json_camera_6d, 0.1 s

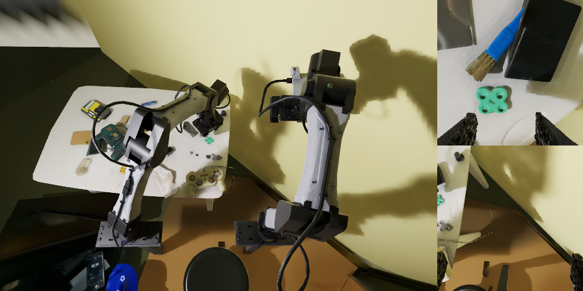R 202 -91 689, -6 3 100, 100 1 6, 94. L -36 -56 960, 4 41 91, 79 -57 22, 46. Camera 862, 3 -49 -87
{"right": {"position": [0.202, -0.091, 0.689], "rotation": [0.005, -1.000, 0.025, 0.998, 0.006, 0.058], "gripper": 0.094}, "left": {"position": [-0.036, -0.056, 0.960], "rotation": [-0.609, -0.714, 0.344, 0.792, -0.568, 0.224], "gripper": 0.046}}

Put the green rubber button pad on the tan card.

{"right": {"position": [0.202, -0.091, 0.688], "rotation": [0.005, -1.000, 0.025, 0.998, 0.006, 0.058], "gripper": 0.094}, "left": {"position": [-0.038, -0.045, 0.956], "rotation": [-0.622, -0.697, 0.358, 0.783, -0.561, 0.270], "gripper": 0.046}}
